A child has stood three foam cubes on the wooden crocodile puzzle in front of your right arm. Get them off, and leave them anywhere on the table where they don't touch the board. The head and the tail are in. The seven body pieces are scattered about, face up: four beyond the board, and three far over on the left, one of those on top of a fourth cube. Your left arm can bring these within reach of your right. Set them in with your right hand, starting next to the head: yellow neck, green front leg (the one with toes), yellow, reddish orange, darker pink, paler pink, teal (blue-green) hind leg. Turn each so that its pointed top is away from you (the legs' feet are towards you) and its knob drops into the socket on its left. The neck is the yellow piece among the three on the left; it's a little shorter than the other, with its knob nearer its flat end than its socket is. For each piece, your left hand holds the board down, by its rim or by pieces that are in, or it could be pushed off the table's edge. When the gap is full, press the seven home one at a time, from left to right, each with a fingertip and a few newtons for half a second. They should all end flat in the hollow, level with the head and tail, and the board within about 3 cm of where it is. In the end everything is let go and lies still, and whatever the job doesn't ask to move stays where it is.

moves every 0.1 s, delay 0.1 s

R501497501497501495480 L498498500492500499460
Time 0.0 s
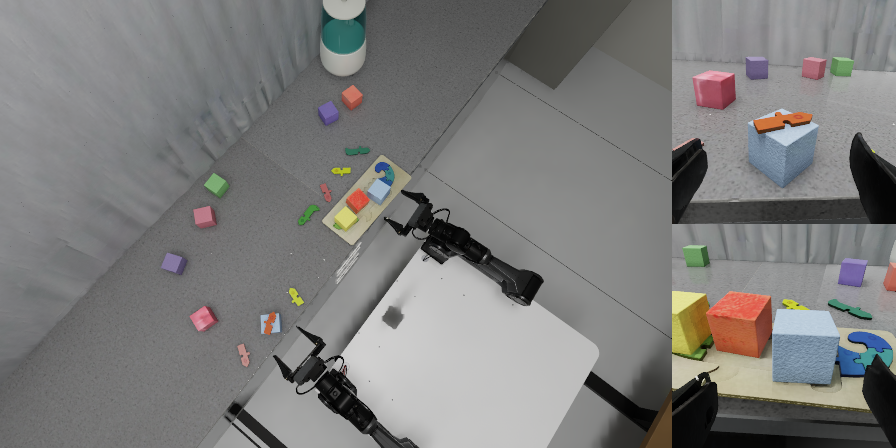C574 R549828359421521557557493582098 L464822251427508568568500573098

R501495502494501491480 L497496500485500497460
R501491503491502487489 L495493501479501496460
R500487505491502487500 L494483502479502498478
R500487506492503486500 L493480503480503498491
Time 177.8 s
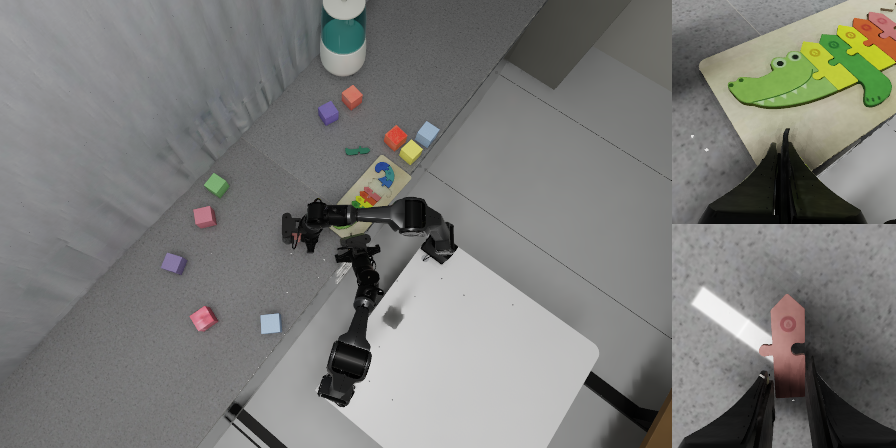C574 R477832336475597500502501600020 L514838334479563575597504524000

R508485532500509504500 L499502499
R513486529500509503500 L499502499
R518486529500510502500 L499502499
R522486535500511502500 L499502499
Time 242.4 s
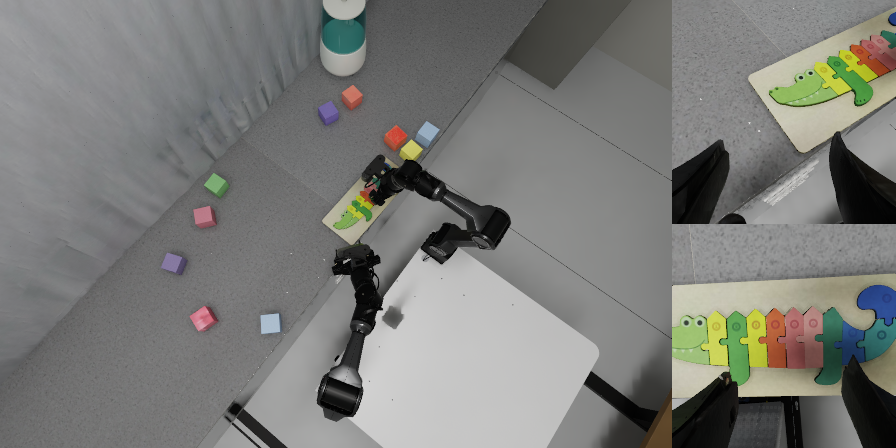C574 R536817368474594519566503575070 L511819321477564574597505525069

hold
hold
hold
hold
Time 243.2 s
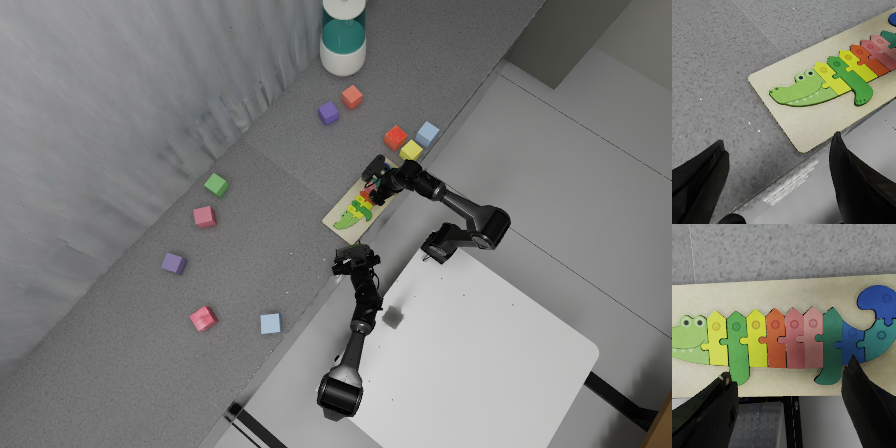C574 R536817368474594519566503575070 L511819321477564574597505525069

done
